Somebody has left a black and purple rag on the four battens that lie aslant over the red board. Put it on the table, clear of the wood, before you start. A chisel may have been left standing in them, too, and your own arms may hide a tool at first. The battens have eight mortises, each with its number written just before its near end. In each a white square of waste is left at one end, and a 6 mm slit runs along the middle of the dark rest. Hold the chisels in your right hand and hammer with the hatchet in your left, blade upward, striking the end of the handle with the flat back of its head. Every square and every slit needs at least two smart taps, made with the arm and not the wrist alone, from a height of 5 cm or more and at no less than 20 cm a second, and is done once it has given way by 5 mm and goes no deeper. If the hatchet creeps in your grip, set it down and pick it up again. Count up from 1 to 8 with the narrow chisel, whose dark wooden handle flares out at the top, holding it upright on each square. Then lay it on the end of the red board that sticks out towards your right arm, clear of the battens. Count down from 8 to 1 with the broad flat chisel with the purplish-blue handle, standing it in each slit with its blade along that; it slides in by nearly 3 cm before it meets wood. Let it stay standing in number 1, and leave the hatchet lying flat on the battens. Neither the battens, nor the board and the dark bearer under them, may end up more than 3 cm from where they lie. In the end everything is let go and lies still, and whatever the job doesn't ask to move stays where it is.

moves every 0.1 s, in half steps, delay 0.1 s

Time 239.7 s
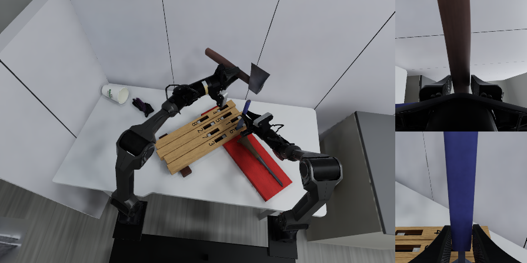C563 R556724388445515582583500556020 L543675400588496547500400493034

L508664512470500521490
L511708518461500524490
R501502501 L505608510481500512490
R501504501 L497490497501500499490
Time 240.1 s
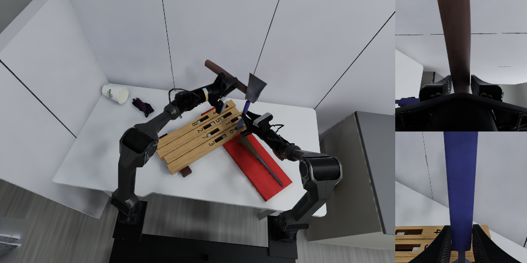C563 R556725388445515582583500555020 L543695401588509546508400506034

R501500501 L492384488525502488490
L492332482536502481490
L497418489517502491490
L501532496494502503490
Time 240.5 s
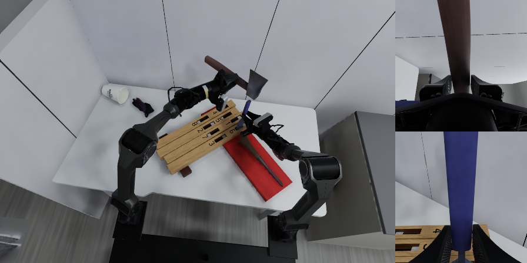C563 R556725388446515583584500555020 L543683401588502548504400497034

L509654508471502517490
L512738519456502527490
R500502500499500499490 L506632514477500517490
R499502501 L497492497503500500490
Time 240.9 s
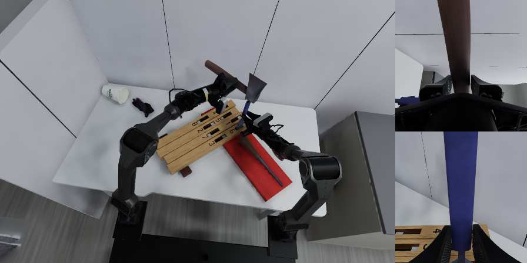C563 R556725388446515583584500555020 L543695401588510546507401507034

L491376486529500489490
L491324481540502483490
L497412486518504489490
L503528494494504503490
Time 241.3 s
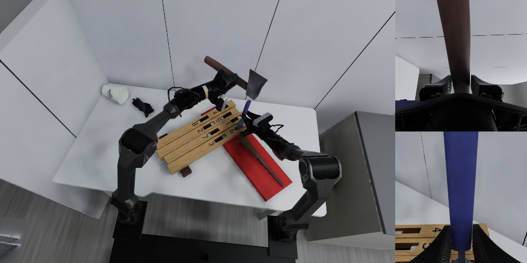C563 R556726388446515583584500555020 L543683401588502548504400497034

L510654507471504517490
L511738521456500527490
R501498499 L506636514477500517490
R501496499 L497494500501498501490
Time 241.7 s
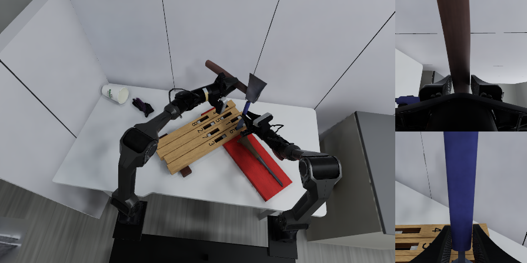C563 R556726388446516583584500555020 L544695401588510546507400507035

R501494499 L492404490524500492490
R499496499 L494376486529502489490
L498402485521504489490
L499446489511504494490
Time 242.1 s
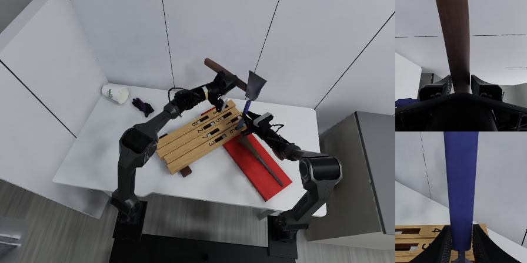C563 R557725388446516583584499555020 L543686402588505548505400500035

L502488491
L504514496
L504518498
L503516500
